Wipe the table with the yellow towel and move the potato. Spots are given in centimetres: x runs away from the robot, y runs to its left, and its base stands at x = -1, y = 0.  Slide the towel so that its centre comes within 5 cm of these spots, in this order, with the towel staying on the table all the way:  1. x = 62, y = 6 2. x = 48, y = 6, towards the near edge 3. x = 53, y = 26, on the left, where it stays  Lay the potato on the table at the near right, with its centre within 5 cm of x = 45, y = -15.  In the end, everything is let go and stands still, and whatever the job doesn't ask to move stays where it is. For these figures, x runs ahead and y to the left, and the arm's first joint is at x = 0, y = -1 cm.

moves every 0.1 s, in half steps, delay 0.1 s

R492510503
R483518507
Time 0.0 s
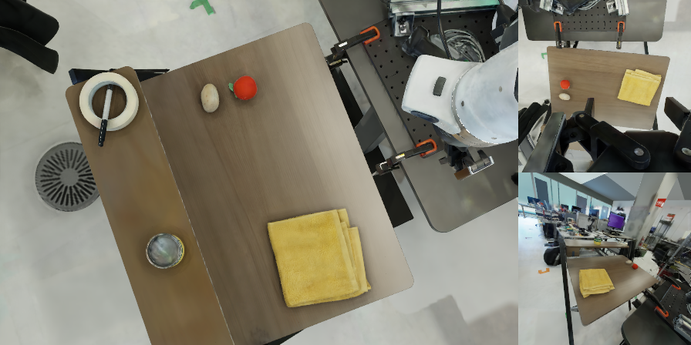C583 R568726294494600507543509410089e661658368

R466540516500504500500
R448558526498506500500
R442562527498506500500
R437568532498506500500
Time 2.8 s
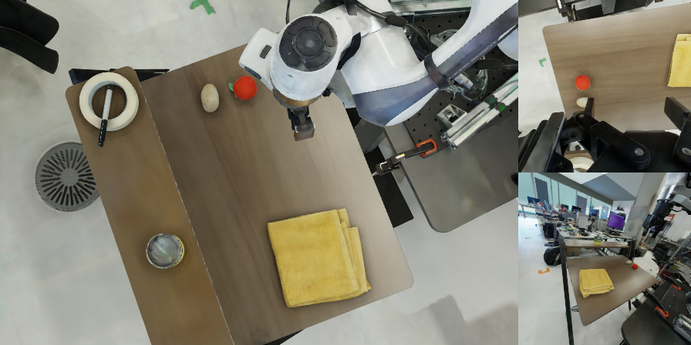C583 R521782317499600503522503403089e619660356

R435556524500502502500
R428562527
R439550521500502502500
R437554524498502502500
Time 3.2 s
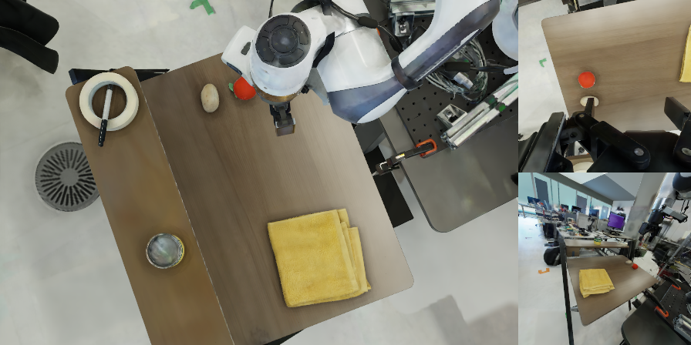C583 R515791321499600503519503402089e611664355

R433558524498502502500
R426564528498502502500
R439550521
R437554522498502500500
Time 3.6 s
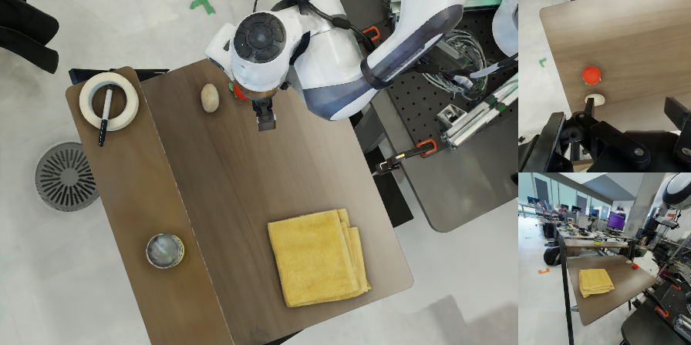C583 R507799324500600503517503401089e602668354

R433558522498502500500
R427564523498504502500
R438552519
R436556520496502503500
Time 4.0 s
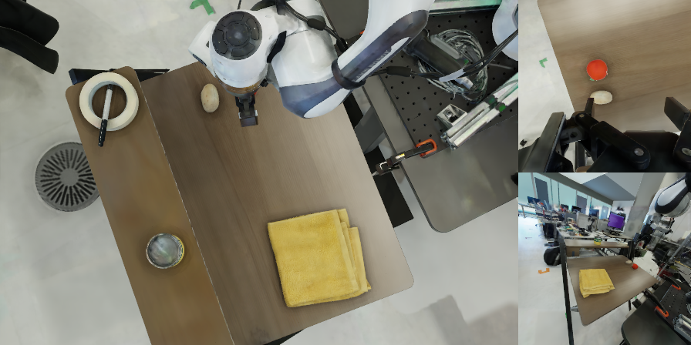C583 R500807328500600503514503401089e594674353

R435560520496502503500
R429562523496504501500
R440552519
R442550517
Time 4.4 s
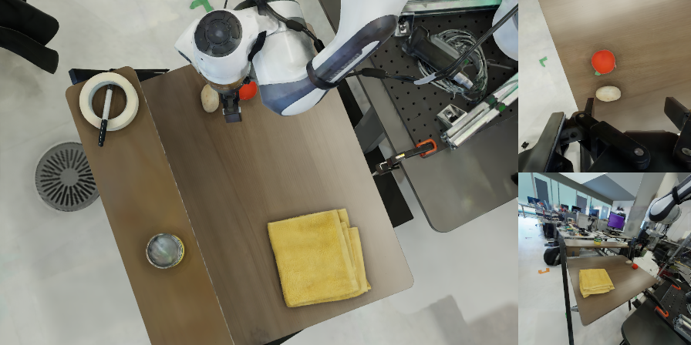C583 R493815331501600503511503401089e587681353

R448544514496502503500
R451538511
R455534510496502503500
R461528507
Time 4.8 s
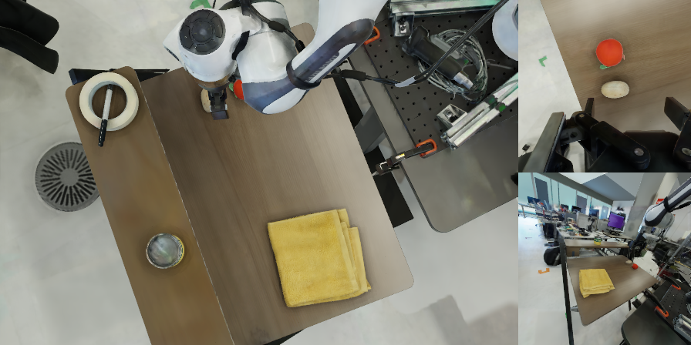C583 R488822334501600502509502400089e581687353

R465522506
R472514505
R476512504
R478512504496500501500
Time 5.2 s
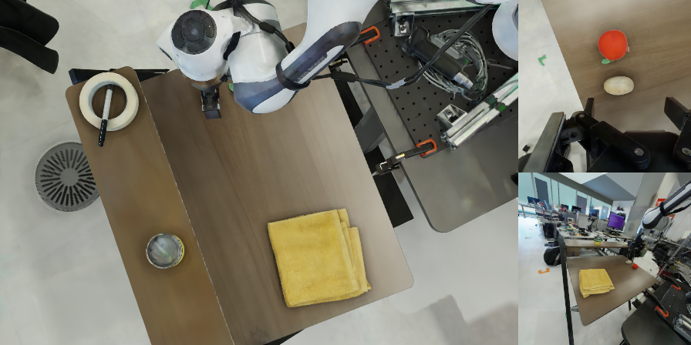C583 R484826335501600502508502400089e578691353

R479512506
R477514506
R481512506
R484508503
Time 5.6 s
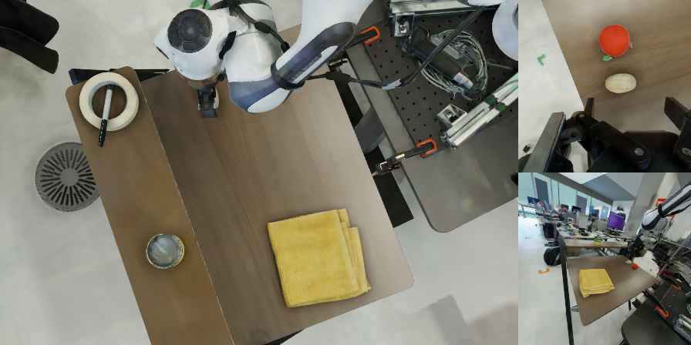C583 R483827336501600502507502400089e577693354

R488502502
R490500500
R492498501
R494498501
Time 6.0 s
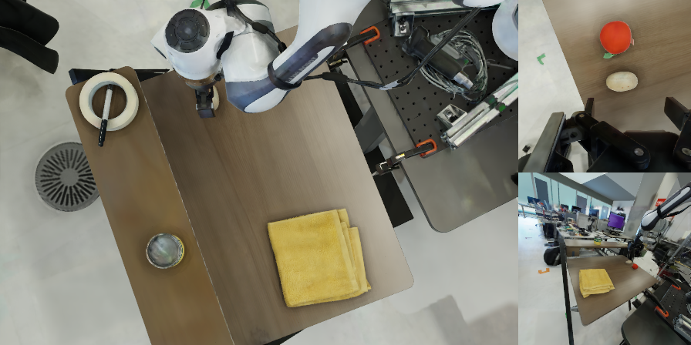C583 R481828336500600501507501400089e576694354

R496498503
hold
hold
hold
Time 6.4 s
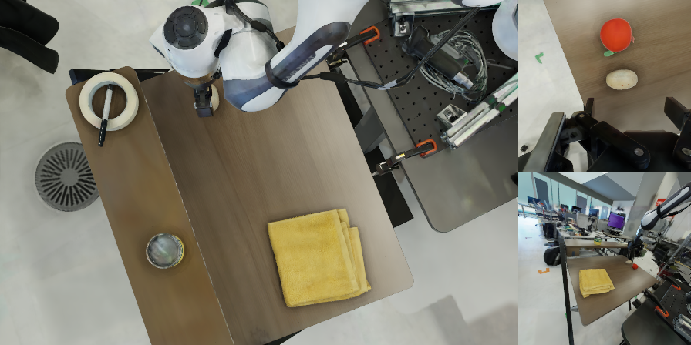C583 R481828336500600500508500400089e576694354

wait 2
R502510498
R502520498
R504548497
R504568497
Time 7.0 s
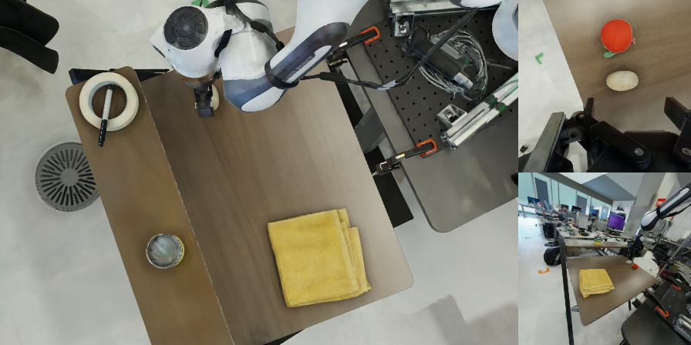C583 R481829336501600500508500400089e575695354

R501562496
R497564496
R493558495
R491552496
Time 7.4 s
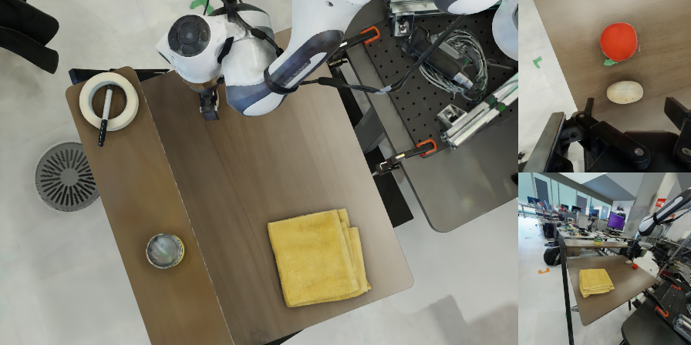C583 R483839336503600501508500400089e573700353

R491542496
R491536496
R491530496
R491524496
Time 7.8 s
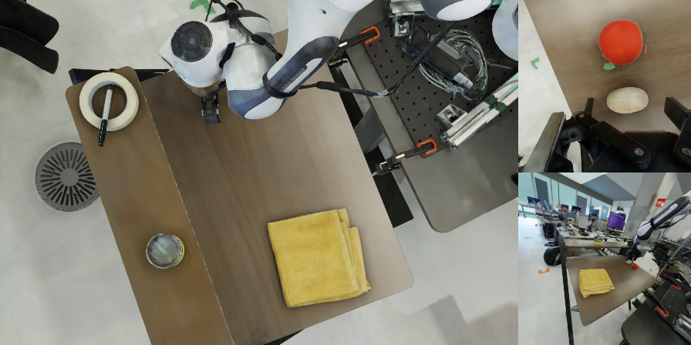C583 R483845336503600500508500400089e571704353

R491522496
R491514496
R491516497
R491516497
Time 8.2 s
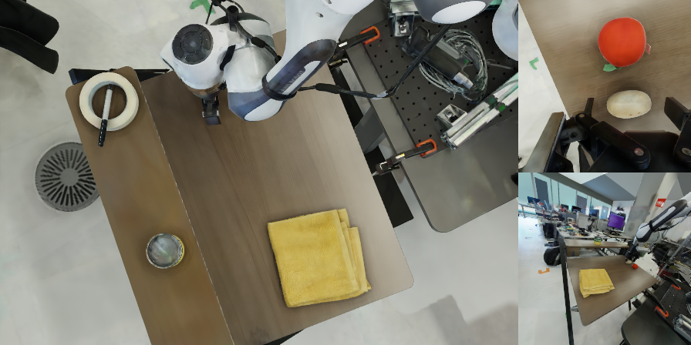C583 R483848336503600500508500400089e570706353

R491518497
R491516497501502506460
R491510497501502506460
R491506497501502506460
